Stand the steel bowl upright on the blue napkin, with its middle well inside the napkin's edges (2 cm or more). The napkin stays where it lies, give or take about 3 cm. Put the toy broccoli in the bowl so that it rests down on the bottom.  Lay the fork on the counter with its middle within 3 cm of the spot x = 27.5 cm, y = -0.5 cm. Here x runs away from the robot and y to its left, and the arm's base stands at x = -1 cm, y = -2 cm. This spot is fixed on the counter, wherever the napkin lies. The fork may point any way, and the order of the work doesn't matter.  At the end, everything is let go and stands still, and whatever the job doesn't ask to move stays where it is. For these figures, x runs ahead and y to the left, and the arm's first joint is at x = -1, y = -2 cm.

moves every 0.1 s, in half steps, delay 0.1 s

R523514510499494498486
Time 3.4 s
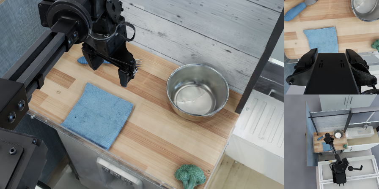C558 R491610333505600501418504558052

R541528521495484496487
R557540525495486496493
R559542525495486496500
R553534523494486495500
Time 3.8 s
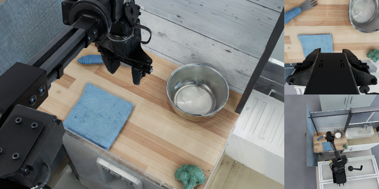C558 R498616336506600499414506550039

R546530520495488496500
R540526520496488498500
R535522516496490498500
R528518514498492497500
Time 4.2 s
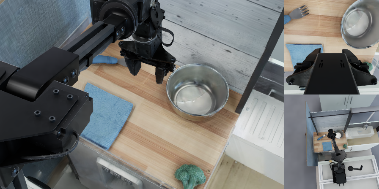C558 R507622340508600497410508542039

R521514511498494497500
R517510509498494497500
R513508507498494497500
R513508507498494497500
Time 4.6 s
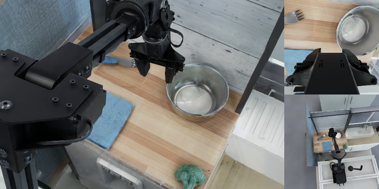C558 R510624342509600496409510540039

R514508509499494498500
R516508508
R515508506499494498500
R508504507
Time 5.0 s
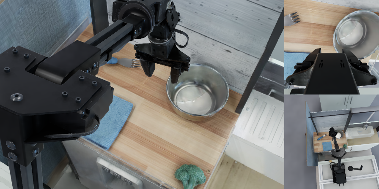C558 R513626343510599496408511538039

R504500505
R502498503
hold
R501498504
R501498504
hold
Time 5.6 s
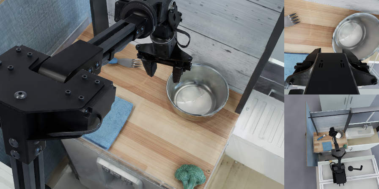C558 R514626343510599496408511537039

hold
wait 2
R514520505
R529540508
R522552503
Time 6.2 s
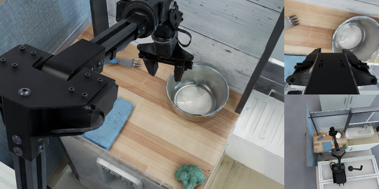C558 R516629345511599496407511535039

R510552497
R500532497
R499524496
R500524497
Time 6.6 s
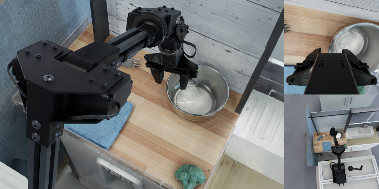C558 R518636345511599497407511536039

R499518496498502501461
R498510494498502501461
R500502497500502500476
R500502497500502500494
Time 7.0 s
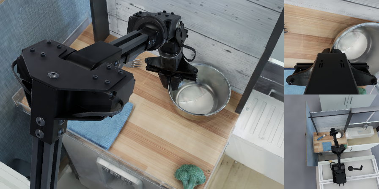C558 R518638345511599497407512536006

R499502498500502500494
R499502498500502500494
R498486497
R499470498
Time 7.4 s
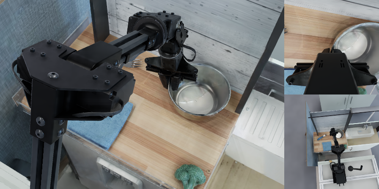C558 R518638345511599497407512536006

R496466498
R491458502502504499494
R494468505
R498482504
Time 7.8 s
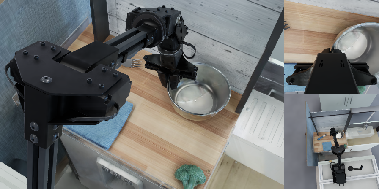C558 R517634344510599495408511538006

R500490503
R501488504
R498490504
R498490504
R501492504
R501496502
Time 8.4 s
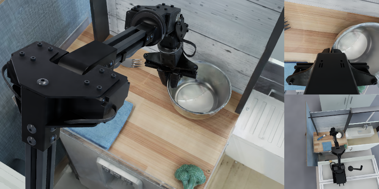C558 R517633344510599495408511538006

hold
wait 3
R469498499500510500494
R439496499500520500494
R446496501500508500494
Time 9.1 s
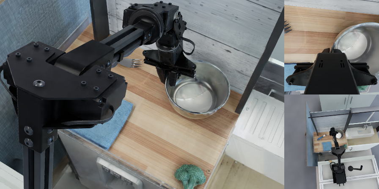C558 R515632344511599495412512546006

R443498501498506501494
R435500494498518501494
R425500494498518501494
R420500498500516500494
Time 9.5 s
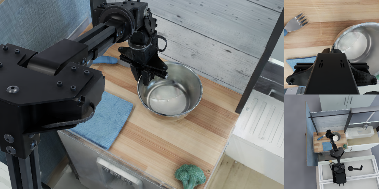C558 R502631344510599494418511556006

R422500497500516500494
R424500495498516501494
R422502497498516501494
R426506496498514501494
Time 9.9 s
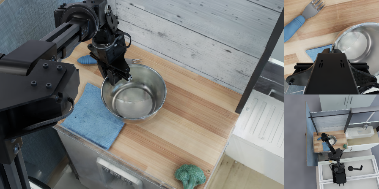C558 R486631344509599493429511570006

R438506494498512501494
R461506495498506501494
R469508496498506501494
R471512495498510501494
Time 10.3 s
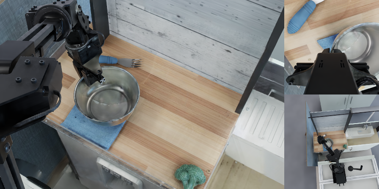C558 R477631344509599492435511575006

R470514493498506501494
R474514495498504501494
R478514497497504502494
R485516497
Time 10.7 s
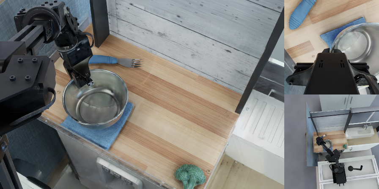C558 R473632343508599492438512578006

R492520496
R496522498
R495524496
R495518496
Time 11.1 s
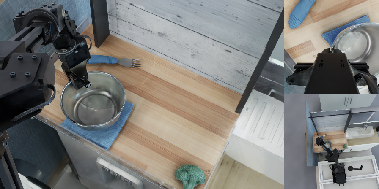C558 R472634343508599492438512578006

R496512495497500500525
R495508496498500501525
R495508496498500501518
R496508495
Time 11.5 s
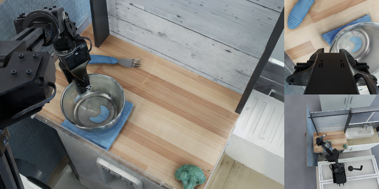C558 R472635343508599491439512578030

R496508495
R496506498
R497504500
R499504498
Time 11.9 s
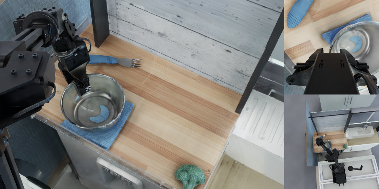C558 R472636343508599491438512578030

hold
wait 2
R500470500
R500440500
R522442483500494500500
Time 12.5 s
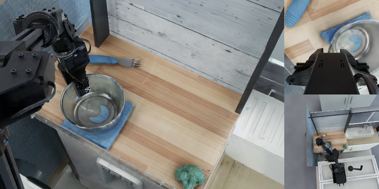C558 R472634342508599489439514578030

R543452470506490501500
R542468466503494500500
R554482462502496499521
R559490455500492497521
